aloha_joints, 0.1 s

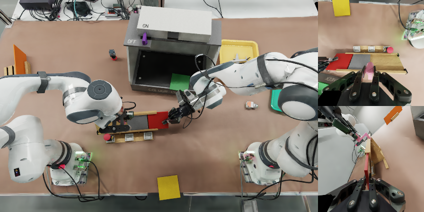R joints 45 21 7 -140 108 123 -119, 170 -6 94, -40 82 -40, 78 7 -62, 7. L joints -75 -28 8 -159 6 131 103, 150 205 209, 1 -1 -100, -8 100 -1, 26. Camera -88 16 1042, 35 1 -94, 0 -100 -1
[-1.309, -0.493, 0.147, -2.775, 0.112, 2.293, 1.796, 0.31, 0.779, 0.359, 0.129, -2.445, 1.877, 2.145, -2.085, 0.08]

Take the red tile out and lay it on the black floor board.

[-1.312, -0.471, 0.150, -2.791, 0.107, 2.320, 1.796, 0.00, 0.754, 0.329, 0.117, -2.493, 1.850, 2.125, -2.104, 0.00]
